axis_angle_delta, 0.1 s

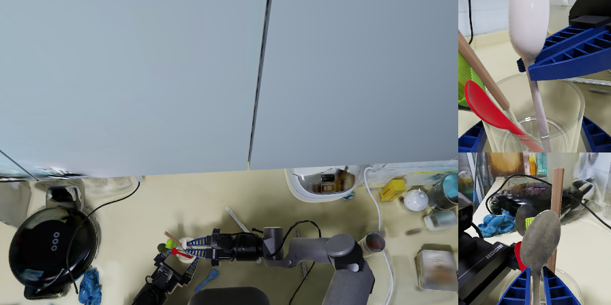R 323 94 138, 9 99 -13, 99 -10 -4, 11. L 321 105 80, 78 -61 -11, -62 -79 0, 80. Camera 70 -25 1315, 46 -3 -89, -6 -100 0

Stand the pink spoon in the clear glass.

right position: -0.1 0.1 -0.5; rotation: 0.16 0.72 0.68 0.1; gripper: 0.0
left position: 0.0 0.0 0.0; rotation: -0.39 0.91 -0.14 0.1; gripper: 7.3
